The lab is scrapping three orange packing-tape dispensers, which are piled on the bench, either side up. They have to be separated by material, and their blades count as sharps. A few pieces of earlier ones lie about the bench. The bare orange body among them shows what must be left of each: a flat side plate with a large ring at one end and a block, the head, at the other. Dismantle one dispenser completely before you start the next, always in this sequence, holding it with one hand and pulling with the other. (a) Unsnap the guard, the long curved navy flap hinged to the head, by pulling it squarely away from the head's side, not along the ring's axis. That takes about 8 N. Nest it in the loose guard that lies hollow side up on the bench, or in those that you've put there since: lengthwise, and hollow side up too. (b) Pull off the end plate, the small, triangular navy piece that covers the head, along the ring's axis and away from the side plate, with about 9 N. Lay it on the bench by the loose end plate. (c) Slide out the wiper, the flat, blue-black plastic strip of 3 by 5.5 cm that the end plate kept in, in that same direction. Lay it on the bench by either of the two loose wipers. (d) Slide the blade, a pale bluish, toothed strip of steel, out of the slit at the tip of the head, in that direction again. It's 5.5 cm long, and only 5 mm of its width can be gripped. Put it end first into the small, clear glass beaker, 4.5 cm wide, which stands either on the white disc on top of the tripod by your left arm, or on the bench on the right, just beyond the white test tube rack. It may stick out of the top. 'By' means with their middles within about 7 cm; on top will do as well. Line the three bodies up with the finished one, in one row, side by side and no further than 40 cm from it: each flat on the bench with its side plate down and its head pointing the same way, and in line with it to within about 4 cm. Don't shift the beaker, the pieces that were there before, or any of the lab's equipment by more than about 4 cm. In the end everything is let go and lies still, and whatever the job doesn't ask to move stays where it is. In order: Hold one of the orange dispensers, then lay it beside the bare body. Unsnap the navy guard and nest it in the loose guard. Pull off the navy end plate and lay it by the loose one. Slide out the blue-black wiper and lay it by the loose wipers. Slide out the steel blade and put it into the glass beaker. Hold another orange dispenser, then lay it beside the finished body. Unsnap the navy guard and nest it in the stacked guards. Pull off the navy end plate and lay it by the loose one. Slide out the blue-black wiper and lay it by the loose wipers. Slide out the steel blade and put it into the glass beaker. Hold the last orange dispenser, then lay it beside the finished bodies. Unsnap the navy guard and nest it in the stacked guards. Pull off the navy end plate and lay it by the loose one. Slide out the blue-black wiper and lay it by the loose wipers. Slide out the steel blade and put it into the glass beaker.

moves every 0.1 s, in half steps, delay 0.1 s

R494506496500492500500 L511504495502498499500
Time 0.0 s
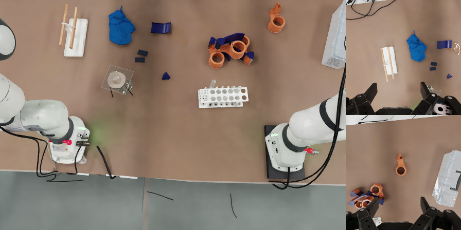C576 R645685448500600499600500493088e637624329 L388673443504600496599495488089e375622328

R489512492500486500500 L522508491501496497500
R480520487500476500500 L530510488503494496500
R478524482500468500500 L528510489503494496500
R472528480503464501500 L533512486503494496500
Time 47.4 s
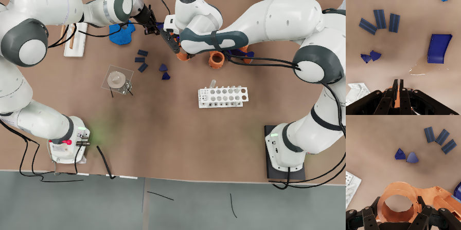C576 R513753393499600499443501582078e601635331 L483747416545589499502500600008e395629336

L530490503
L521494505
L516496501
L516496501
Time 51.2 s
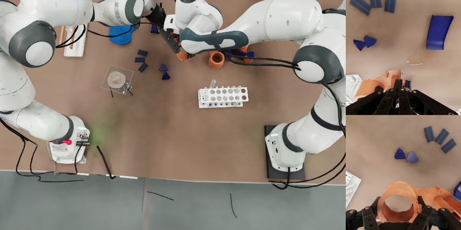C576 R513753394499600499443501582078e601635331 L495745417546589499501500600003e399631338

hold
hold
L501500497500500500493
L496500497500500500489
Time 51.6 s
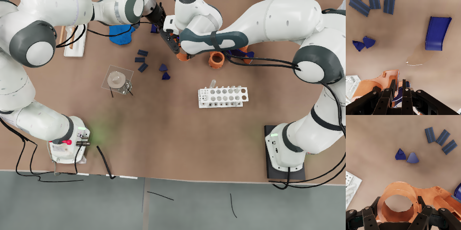C576 R513753393500600499443501582078e601635331 L495745418545589500501500600011e399631338

L494500501500500500492
L491500504
L493500504
L493500504
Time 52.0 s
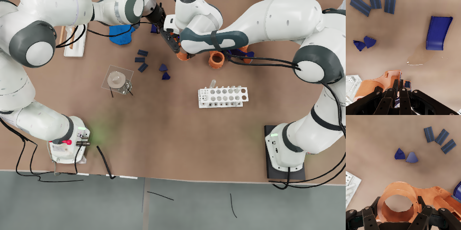C576 R512753394499600499443500582078e601635331 L494745417545589499501500600007e399631338

L493500504
L495500503
L496500504
L496500504
L496500504
L496500504
L496500504
L496500504
L496500504
L496500504
L495500503
L495500503
L493500504
L490500503
L492500502
L494500501
hold
L501498497
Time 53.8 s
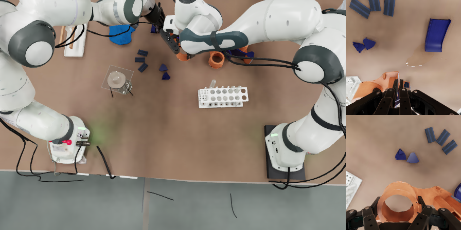C576 R513753393500600499443501582078e601635331 L493745418545589500501500600007e399631338

L500498496
L500498496
L500500496
hold
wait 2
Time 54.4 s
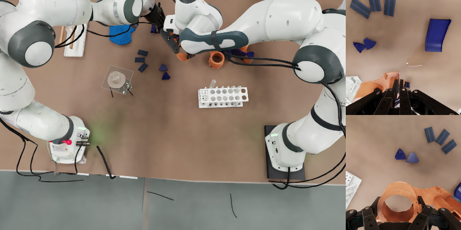C576 R513753393499600499443501582078e601635331 L494745417545589500501500600007e399631338

hold
L502500499
L503500501
L504500500
hold
L507500501
L507500501
L505500502500500500493
L504502503500500500493
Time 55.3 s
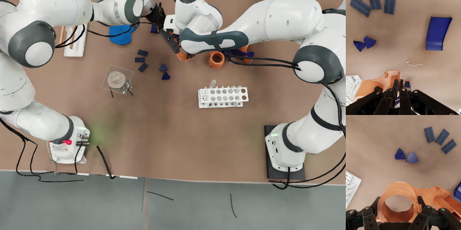C576 R513753394499600499443501582078e601635331 L494745417546589500501500600003e399631338

L502502504500500500495
hold
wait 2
L501490502
L501478502
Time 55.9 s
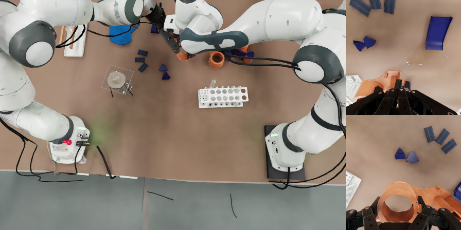C576 R513753394499600499443501582078e601634331 L495745418546589499502500600001e399630337

L501460502
R498502496 L502446499
R498502496 L502430499
L500422500
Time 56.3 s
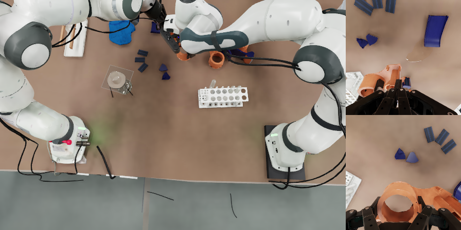C576 R512753393499600499443501582078e601634331 L495736417546589499502500600001e397628335

L501448502
L499486498
R502498504 L499514498
R502498504 L500504500
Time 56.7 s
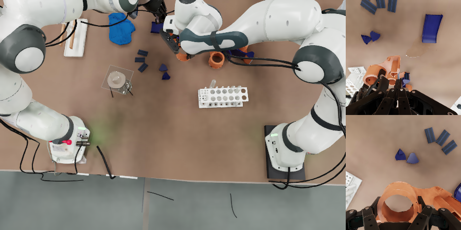C576 R512753393499600499443501582078e601635331 L495730418546589499501500600000e396627332

L499494498
hold
L499504498
hold
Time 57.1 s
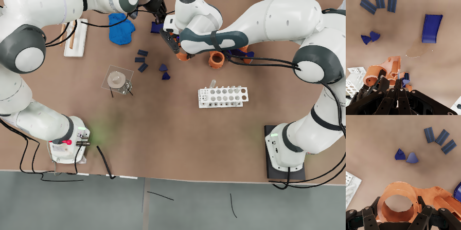C576 R512753393499600499443501582078e601634331 L495729417545589499502500600000e396626332

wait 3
R523504515502504499490 L487500487500506500500
R547506528502508499490 L472500474498514501500
R563508538500510500490 L461496466498516501500
R560508535500510500490 L464494468498514501500
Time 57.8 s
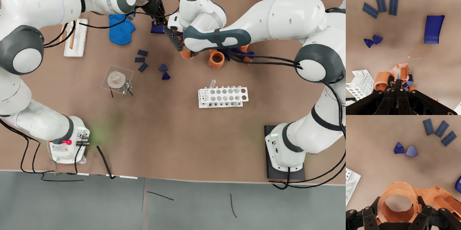C576 R522754399500600499448501585078e604633331 L490729413545589495510500599000e394625329

R557508534500510500490 L470498466498514501500
R535506521501506502490 L480500478498510501500
R537506522499506503490 L476498478500510500500
R545506527499508503490 L470498470500514500500
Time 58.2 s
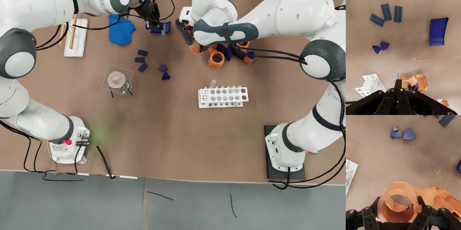C576 R532755405500600499453501588078e608632332 L485729408544590491519501598000e391623325

R562508541500510500490 L461498461497516499500
R542506526500508500490 L472494476497512499500
R534506519500506500490 L475496477497512499500
R544506525501508502490 L472500469500514500500
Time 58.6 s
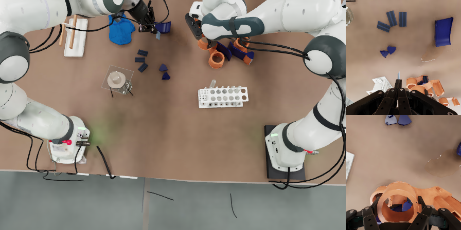C576 R540756410500600498457502590078e610631333 L480729403543589486527502596000e389621322

R564508540501512502490 L461498461500516500500
R544508525501506502490 L472496474500512500500
R535506521500506500490 L474498475497512499500
R542506526500510500490 L469500473497514499500
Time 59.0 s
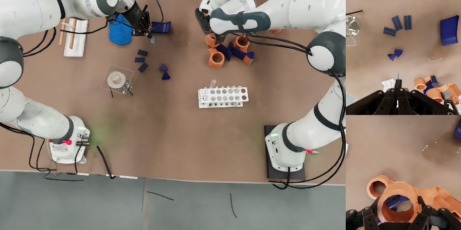C576 R550757416500600499463501593078e613631335 L474728397542589482536502593000e386620318

R565508542500512500490 L460498464497516499500
R543508528 L472496474499512498500
R533508522501506502490 L474498475499512498500
R540508527501508502490 L468500471497514499500
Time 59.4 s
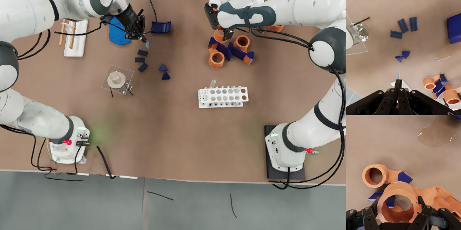C576 R560759423500600499469501595078e616631336 L468728392541588477545503589000e384619314

R564510540500510500490 L460496464497516499500
R543508528500506500490 L472496476499512498500
R532508524500506500490 L474500475499512498500
R541508529501508502490 L467500469497514499500
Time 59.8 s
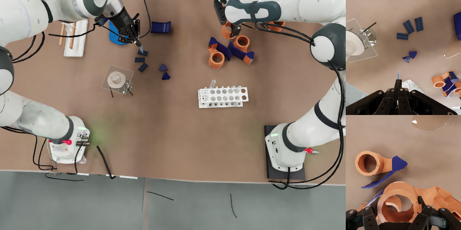C576 R572760430500600499475501597078e618632339 L461728385539588471555503583000e382618310

R563510542500512500490 L458496465496516497500
R542510531498508501490 L471496477499512498500
R530508525498506501490 L474500475499512498500
R543506528501508502490 L469500469499514498500
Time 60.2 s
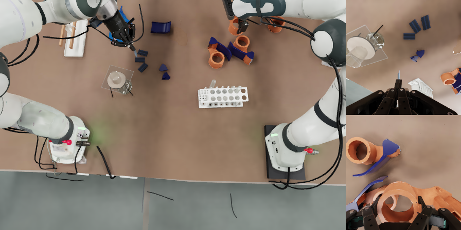C576 R581761435500600498481502598078e620634341 L456728381538587467562503579000e381617307

R566508539500510500490 L459498462496516497500
R543508528500506500490 L468498476499510498500
R531508527500506500490 L473500477497510499500
R542508531500508500490 L468500471499514498500
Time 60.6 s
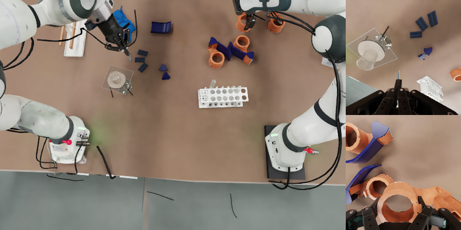C576 R591762441500600499486501599078e623635344 L450728375536585463569503573000e379617303

R565510542500512500490 L458498465496518497500
R541510529498508501490 L470498475499512498500
R532508524499506503490 L472498476499510498500
R541506529500508500490 L468498471498514496500
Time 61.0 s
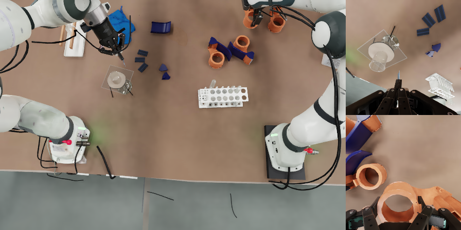C576 R601764447500600498493502600078e625638348 L444727370534584458575502566000e377616300

R562508541500510500490 L460498464496516496500
R542508531500506500490 L471498477496510497500
R524506522500504500490 L477500480499508498500
R524504517500506500490 L477500480499510498500
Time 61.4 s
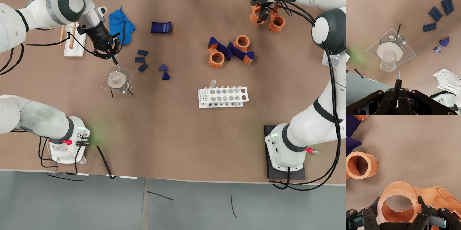C576 R612765454500600499499501600078e627641351 L438727364533582453581501558000e376616297

R532506520498506501490 L477498480499508498500
R524506517498504501490 L482498486500506500500
R515504513 L485500487500506500500
R510504511500502500490 L486500489
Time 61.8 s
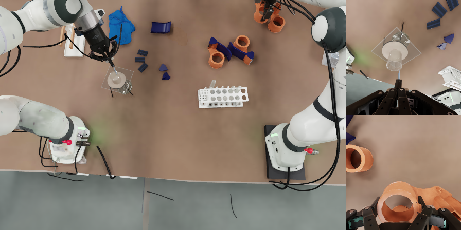C576 R617765457500600498501502600078e629643353 L435727361531582452584500555000e375616295

R513504509 L487500491497504499500
R512504510500504500490 L489498492
R511504508 L489498492500504500500
R511504508 L489500492
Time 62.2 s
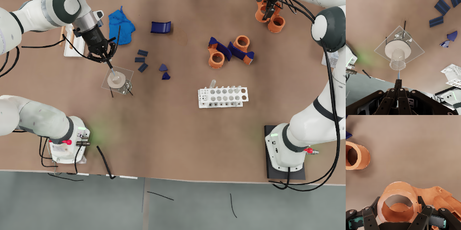C576 R620766459500600498503502600078e629644354 L433727360531581450585500553000e375616295

R507504505 L489500492500504500500
R502502504 L493500495
L496500500
hold
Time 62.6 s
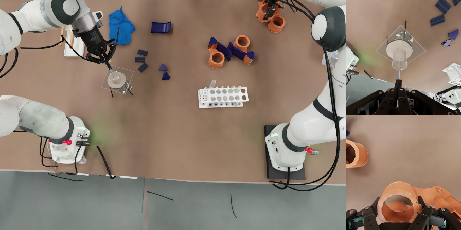C576 R620766459500600498503502600078e629644354 L433727359531581450586499552000e374616294

hold
hold
hold
hold
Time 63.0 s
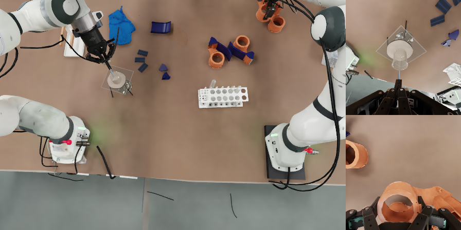C576 R620766459500600498503502600078e629644355 L432727359530581450586500552000e375616294

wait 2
R498520501500502500490 L506518495
R498542501 L513536491
R497556504 L513546494
R497550504503502501490 L508538498
